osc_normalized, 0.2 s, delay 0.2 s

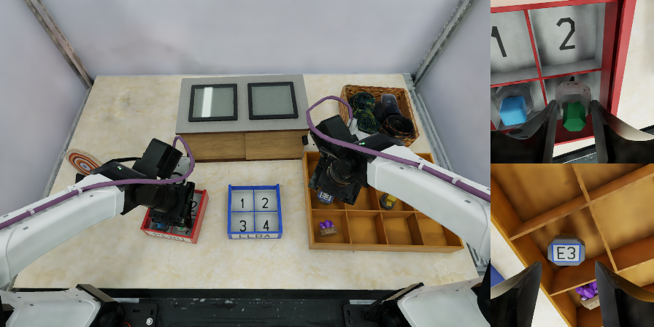R 284 -202 72, 36 -18 -92, -43 -90 0, 52. L 217 165 46, 20 -23 -95, -22 -96 19, 34. Camera -5 -5 709, 50 2 -87, 0 -100 -2

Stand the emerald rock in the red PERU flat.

[-0.004, -0.003, -0.044, 0.002, 0.007, -0.001, -0.21, -0.001, -0.001, -0.003, 0.002, 0.004, -0.002, 0.45]
